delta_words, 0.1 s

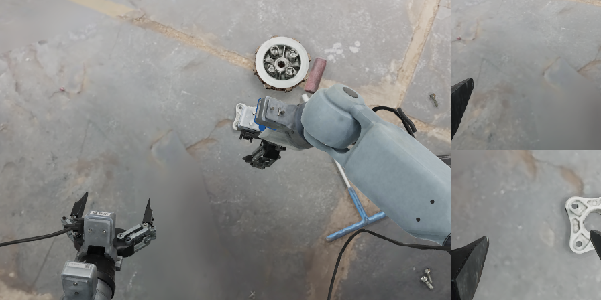R 47 1264 279, -40 91 8, 22 1 98, 73. L -175 1092 149, 9 59 80, 99 -2 -10, 101. Camera 1333, 0 98 20, 100 0 0

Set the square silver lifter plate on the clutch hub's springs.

R down 7 away 19 ccw 1 close 1
